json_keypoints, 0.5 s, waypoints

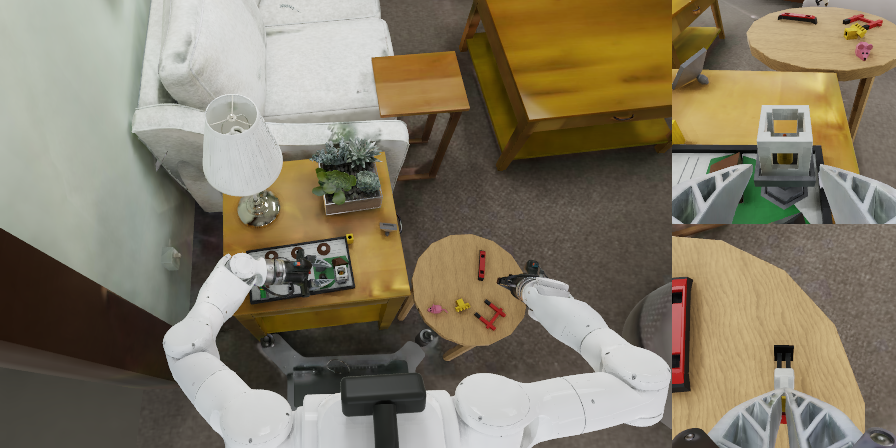R 365 -515 71, 40 -14 -90, -34 -94 0, 6. L 439 62 90, 8 -86 -50, -100 -9 0, 40. Camera 17 59 1433, 40 -2 -92, -7 -100 -1
{"right": {"points": [316.6, -497.6, 179.7, 369.6, -502.4, 71.3, 360.7, -527.1, 71.3]}, "left": {"points": [429.3, 165.1, 150.9, 408.6, 59.3, 90.3, 468.5, 64.7, 90.3]}}

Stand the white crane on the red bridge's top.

{"right": {"points": [318.1, -499.8, 190.2, 370.2, -507.0, 81.9, 363.6, -525.9, 81.9]}, "left": {"points": [429.7, 164.7, 151.6, 408.8, 59.1, 90.8, 468.1, 64.2, 90.7]}}
